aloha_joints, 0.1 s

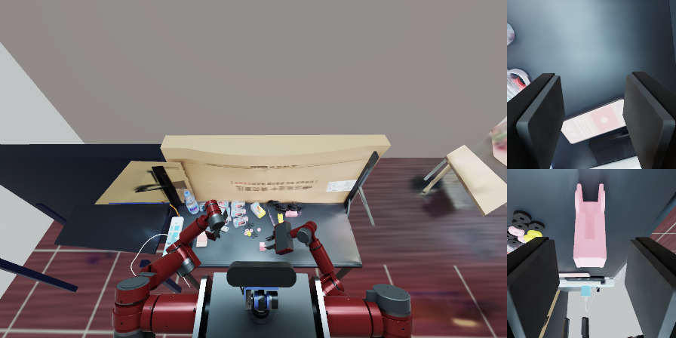R joints 128 -112 66 77 35 -93 -48, 364 -52 90, -1 70 -72, -100 -1 0, 37. L joints -128 -99 141 -97 -29 125 44, 401 216 147, -1 0 -100, -94 34 1, 35. Camera -90 5 1241, 65 2 -76, 2 -100 -2
[-2.227, -1.727, 2.466, -1.700, -0.514, 2.184, 0.776, 0.44, 2.235, -1.959, 1.155, 1.340, 0.616, -1.622, -0.836, 0.47]

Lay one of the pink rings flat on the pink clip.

[-2.227, -1.727, 2.466, -1.700, -0.514, 2.184, 0.776, 0.44, 2.279, -1.920, 1.205, 1.464, 0.664, -1.758, -0.782, 0.46]
